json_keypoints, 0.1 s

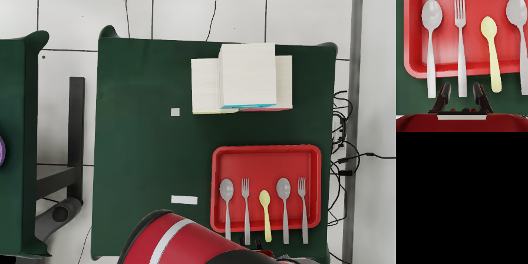R 323 -128 76, 30 0 -96, -3 -100 -1, 34. Camera 666 35 1050, -2 -1 -100, -1 -100 1
{"arm": {"points": [287.4, -128.5, 190.2, 323.7, -101.0, 75.9, 322.0, -155.5, 75.3]}}

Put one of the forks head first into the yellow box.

{"arm": {"points": [284.4, -128.6, 186.6, 317.3, -101.3, 71.3, 317.6, -155.3, 71.3]}}
